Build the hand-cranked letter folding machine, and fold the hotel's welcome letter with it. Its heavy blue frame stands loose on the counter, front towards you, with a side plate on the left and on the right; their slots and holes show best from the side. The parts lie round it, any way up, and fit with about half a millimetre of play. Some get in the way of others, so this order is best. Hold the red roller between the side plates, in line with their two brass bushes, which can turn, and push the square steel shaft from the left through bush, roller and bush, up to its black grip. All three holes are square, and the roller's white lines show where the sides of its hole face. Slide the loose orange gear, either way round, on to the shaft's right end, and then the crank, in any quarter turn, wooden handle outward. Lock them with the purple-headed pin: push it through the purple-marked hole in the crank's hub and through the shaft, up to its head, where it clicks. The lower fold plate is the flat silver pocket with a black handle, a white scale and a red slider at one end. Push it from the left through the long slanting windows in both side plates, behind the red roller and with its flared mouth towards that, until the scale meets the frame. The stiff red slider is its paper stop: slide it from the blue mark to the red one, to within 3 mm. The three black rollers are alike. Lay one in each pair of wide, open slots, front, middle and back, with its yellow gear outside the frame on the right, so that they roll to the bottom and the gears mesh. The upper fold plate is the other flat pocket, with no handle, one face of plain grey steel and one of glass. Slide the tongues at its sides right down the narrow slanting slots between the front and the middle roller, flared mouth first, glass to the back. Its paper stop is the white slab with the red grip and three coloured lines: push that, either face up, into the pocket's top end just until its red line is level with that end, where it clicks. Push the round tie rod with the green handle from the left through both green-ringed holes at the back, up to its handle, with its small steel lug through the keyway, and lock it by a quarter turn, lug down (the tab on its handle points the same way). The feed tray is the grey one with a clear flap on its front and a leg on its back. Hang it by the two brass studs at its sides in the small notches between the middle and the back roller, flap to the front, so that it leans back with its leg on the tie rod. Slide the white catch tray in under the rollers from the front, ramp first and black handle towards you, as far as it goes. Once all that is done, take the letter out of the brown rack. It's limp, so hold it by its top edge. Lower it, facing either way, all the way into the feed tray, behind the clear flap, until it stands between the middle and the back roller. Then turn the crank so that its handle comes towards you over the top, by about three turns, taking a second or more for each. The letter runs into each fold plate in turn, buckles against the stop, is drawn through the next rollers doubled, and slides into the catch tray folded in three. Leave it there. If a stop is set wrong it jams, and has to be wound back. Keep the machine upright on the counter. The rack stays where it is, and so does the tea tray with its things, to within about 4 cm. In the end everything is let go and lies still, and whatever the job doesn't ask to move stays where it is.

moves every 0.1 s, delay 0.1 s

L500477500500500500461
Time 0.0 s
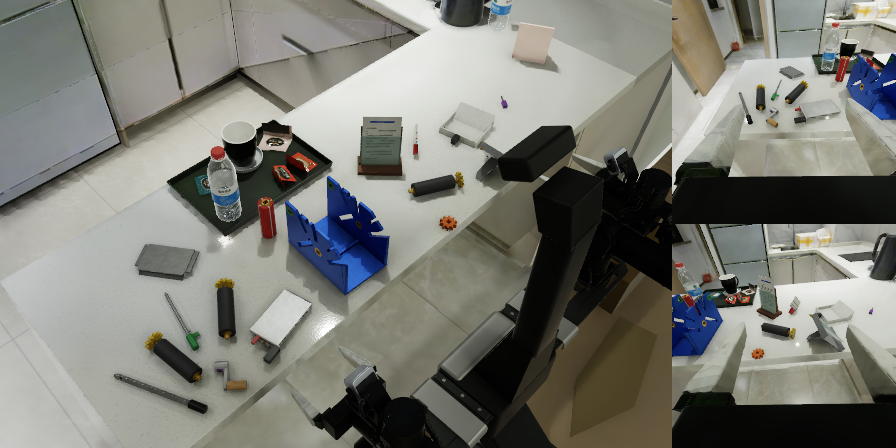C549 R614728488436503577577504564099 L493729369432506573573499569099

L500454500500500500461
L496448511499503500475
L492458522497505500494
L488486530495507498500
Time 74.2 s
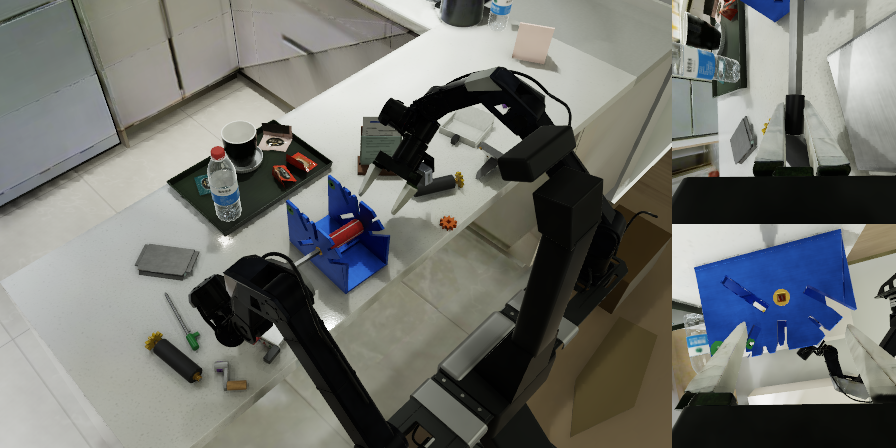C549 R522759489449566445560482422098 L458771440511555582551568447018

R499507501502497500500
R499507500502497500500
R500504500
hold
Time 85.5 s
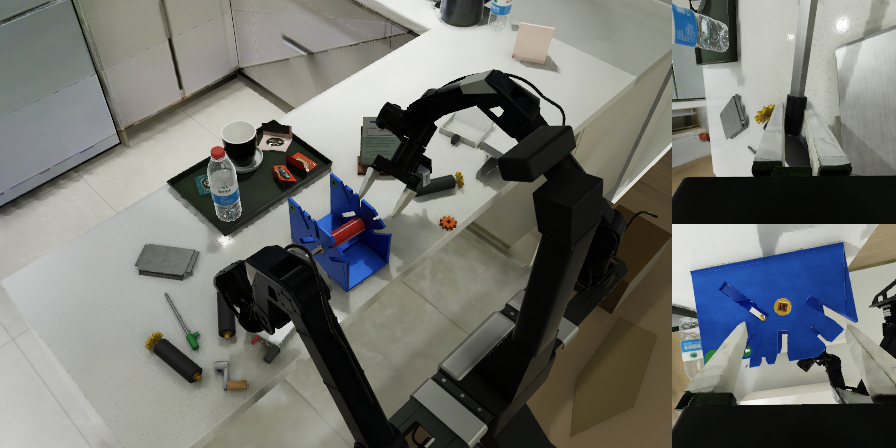C549 R522762489451567445564484425098 L458773441490566574560564452019

L524496515504508497490
L500500500500500500490
hold
L502500502
L503500502
L503500502
L503500502
L502499501
L501498500498501500490
L500497499
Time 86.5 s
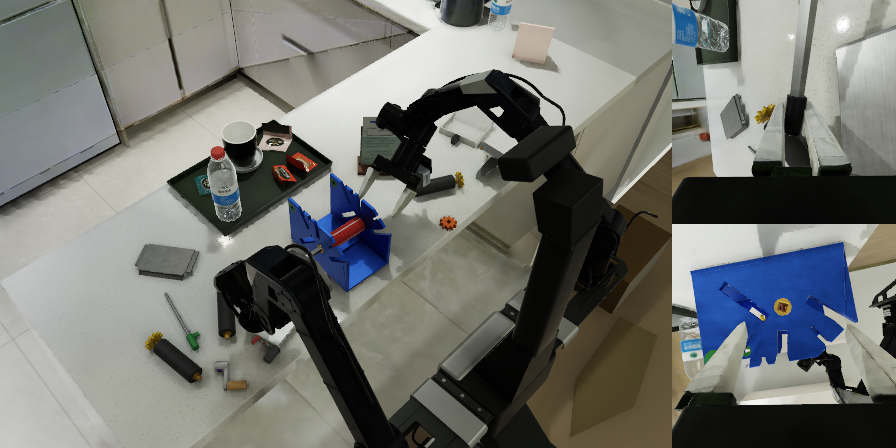C549 R522762489451567445564484425098 L458773441490567574560563451019

L499497498498500500490
L500499498
hold
hold
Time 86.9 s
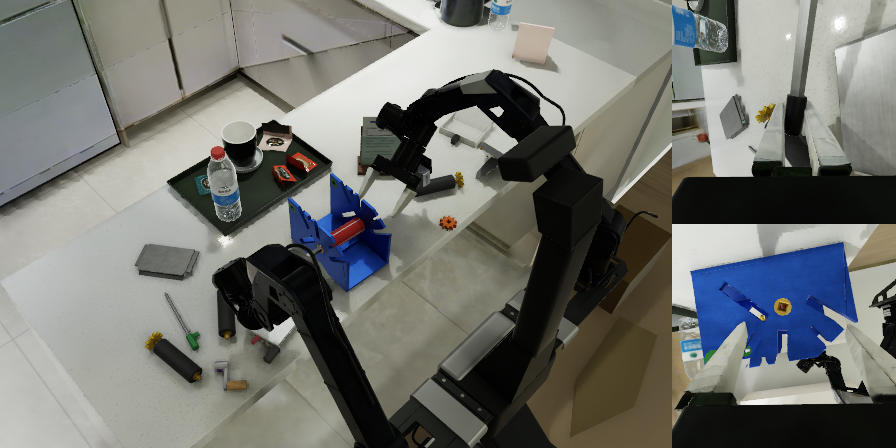C549 R522762489451567445564484425098 L458772441490568573560562450019

hold
L503500502
L506500505
L508500507
L511499510501501499490
L513499512501502499490
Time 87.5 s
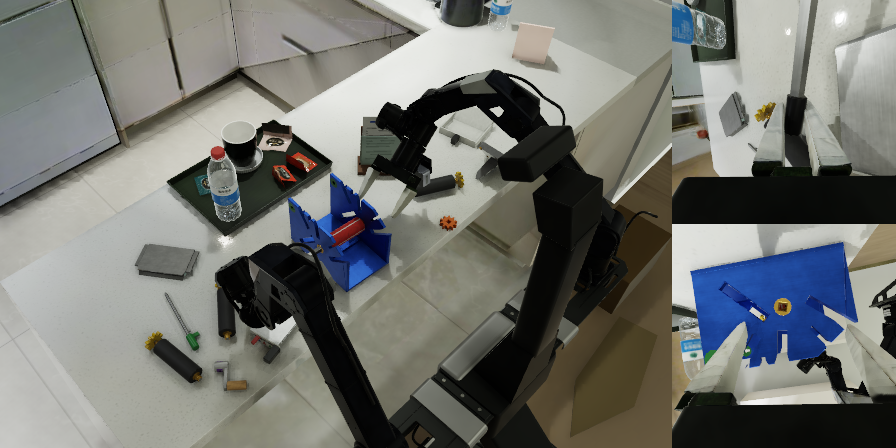C549 R522762489451567445564484425098 L458772441487569571561562450019

L514498514502503498490
L516497515503504498490
L518497516503505498490
L520496518504505498490
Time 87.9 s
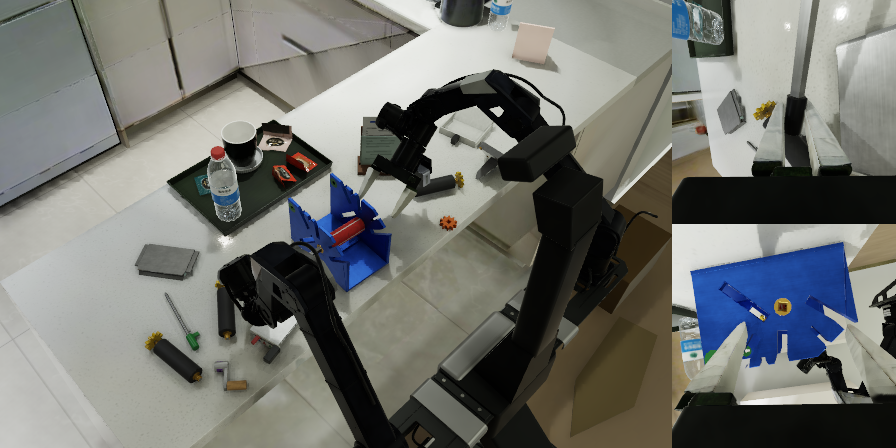C549 R522762489451567445564484425098 L458773441485570570561562451019

L522496520504506497490
L522495519504507497490
L522494518505507497490
L521494517505507497490
